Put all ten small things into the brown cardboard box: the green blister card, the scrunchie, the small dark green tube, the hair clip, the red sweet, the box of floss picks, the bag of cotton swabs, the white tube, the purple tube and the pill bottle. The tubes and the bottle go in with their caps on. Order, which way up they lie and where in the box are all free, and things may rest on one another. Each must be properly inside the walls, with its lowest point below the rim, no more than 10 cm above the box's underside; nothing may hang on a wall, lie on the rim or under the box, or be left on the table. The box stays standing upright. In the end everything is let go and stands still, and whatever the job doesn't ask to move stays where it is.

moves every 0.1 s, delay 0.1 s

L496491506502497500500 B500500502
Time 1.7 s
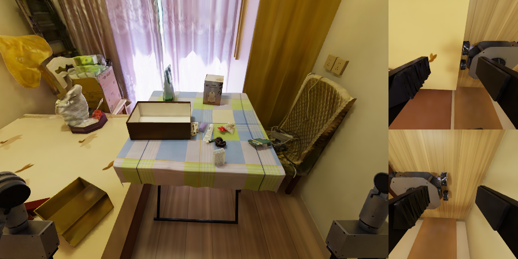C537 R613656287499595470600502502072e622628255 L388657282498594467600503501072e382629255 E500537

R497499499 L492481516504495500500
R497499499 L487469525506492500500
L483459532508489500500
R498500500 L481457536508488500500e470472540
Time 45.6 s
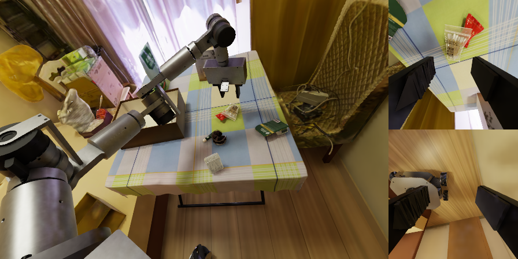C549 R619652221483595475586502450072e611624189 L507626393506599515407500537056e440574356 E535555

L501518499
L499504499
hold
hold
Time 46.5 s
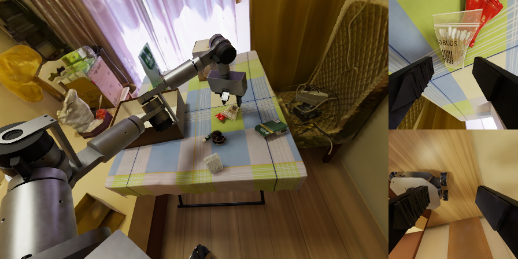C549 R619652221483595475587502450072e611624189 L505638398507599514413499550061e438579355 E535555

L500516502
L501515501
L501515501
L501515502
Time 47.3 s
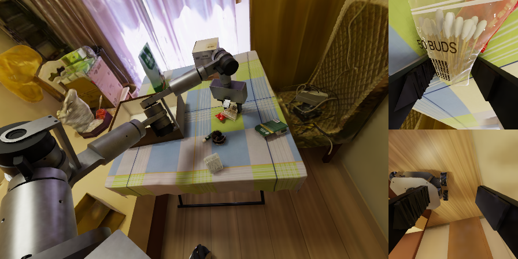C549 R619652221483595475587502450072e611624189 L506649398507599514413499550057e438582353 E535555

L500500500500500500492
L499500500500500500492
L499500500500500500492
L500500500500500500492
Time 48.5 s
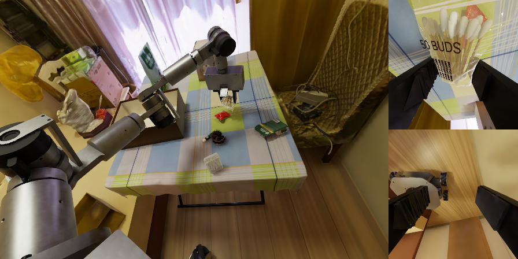C549 R619652221483595475586502450072e611624189 L499625397502599514402499522047e436575357 E535555

L453464500499473501500
L447473500499473500500
L441482499498473500500
L440488499498473500500
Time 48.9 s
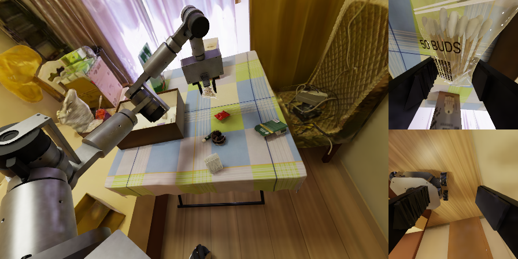C549 R619652221483595475587502450072e611624189 L475613397496599511402498478047e424574360 E535555

L438494499499473501500
L438497498499473501500e462513498
L439500498498473500500e463512496
L442502498498474500500
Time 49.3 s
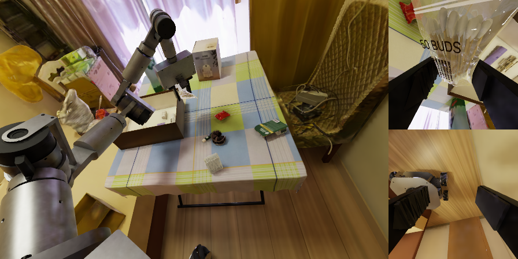C549 R619652221483595475587502450072e611624189 L449611396492599506420497440047e407577360 E535555

L440501498498474501500
L439500498498473501500
L438502497498472501500
L437504497498473501500
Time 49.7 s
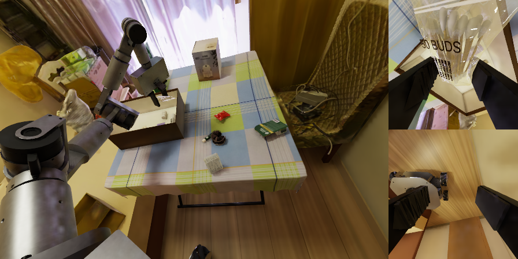C549 R619652221483595475587502450072e611624189 L422611394490599499452494412047e389579357 E535555

L437507496498473501500
L438510494498472501500
L439516493498474501500
L441522492498475501500
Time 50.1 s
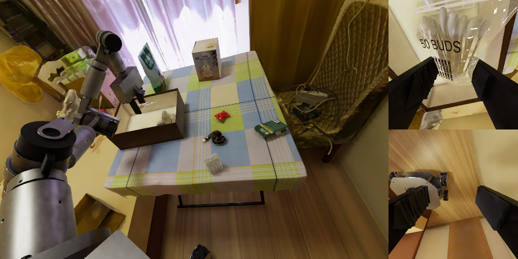C549 R619652221483595475587502450072e611624189 L395616391491599492492491401047e372581348 E535554

L446530489499486501500
L451537487
L464535487
L476532489
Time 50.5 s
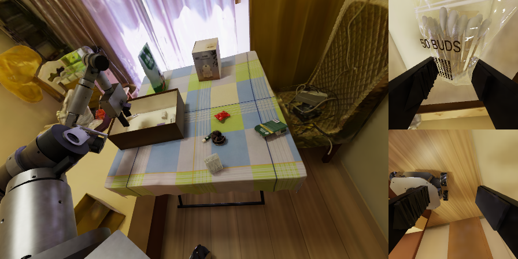C549 R619652221483595475587502450072e611624189 L374629387491599491505491401047e360587337 E535554

L487525492
L492518493
L495515496
L497514497
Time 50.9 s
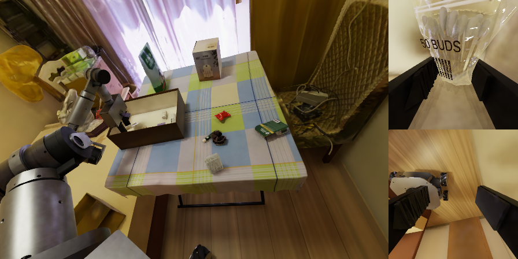C549 R619652221483595475587502450072e611624189 L371638384491599490504491401047e358591330 E535554

L499513498
L500513499
L500513499
L500512499
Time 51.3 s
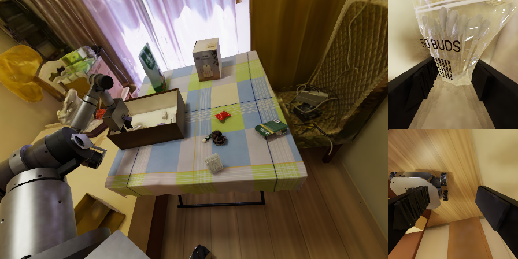C549 R619652221483595475587502450072e611624189 L370644384491599490505491401047e358594328 E535554

L500507500
L500502500
hold
hold
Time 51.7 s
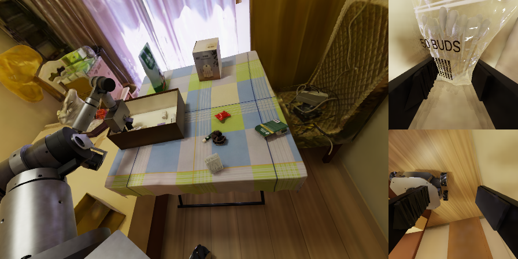C549 R619652221483595475587502450072e611624189 L370645385491599491505492400047e358594328 E535554

L500500499500501500514
L500499500500501500512
hold
L500499500
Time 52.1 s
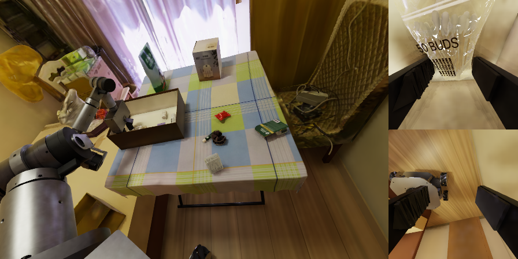C549 R619652221483595475587502450072e611624189 L370646384491599491504491400059e358594328 E535554

L500495499
L500491500
L500490501
L500489501
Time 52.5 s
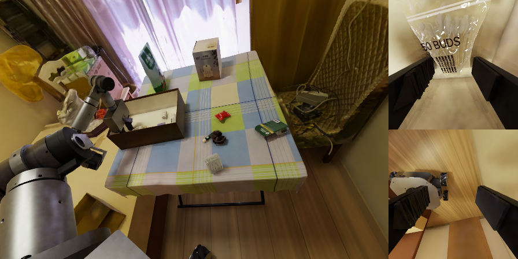C549 R619652221483595475587502450072e611624189 L370643384491599490504490401059e358593328 E535554

L500488501
L501489500
L501486500
L500483501
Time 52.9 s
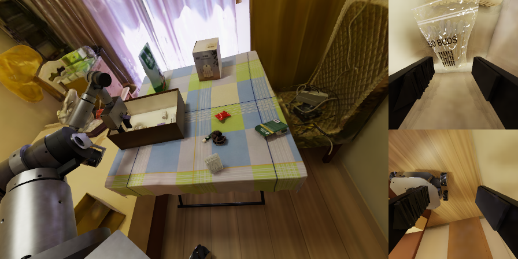C549 R619652221483595475587502450072e611624189 L370638384491599490504490401059e358591331 E535555

L506469501
L513457501
L529456503
L543459503501499500500
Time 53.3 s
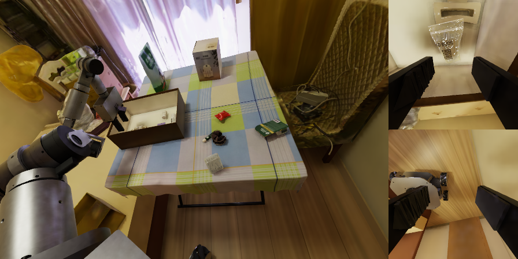C549 R619652221483595475587502450072e611624189 L376622383491599490505490401059e361586338 E535555

L553469503501495499500
L559477504502493499500
L563484504503492498500
L564490503503492498500
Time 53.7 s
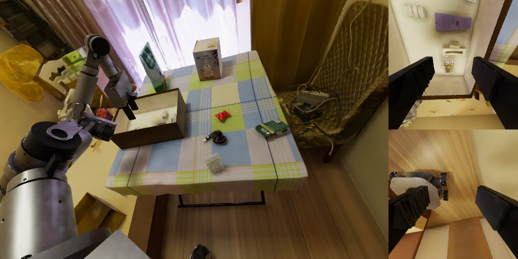C549 R619652221483595475587502450072e611624189 L401611385492599491516493402059e375582350 E535555

L564494502502493499500e542498519
L565496502502492499500e544497516
L563498502502492499500
L564499501502492498500
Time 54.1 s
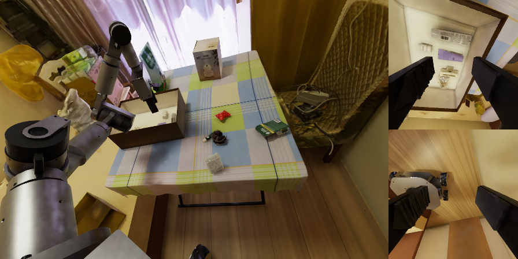C549 R619652221483595475587502450072e611624189 L429610386494600493529495404059e395582357 E535555

L565499501502492499500
L564500501501492499500
L564502500502492499500
L564504500502492499500
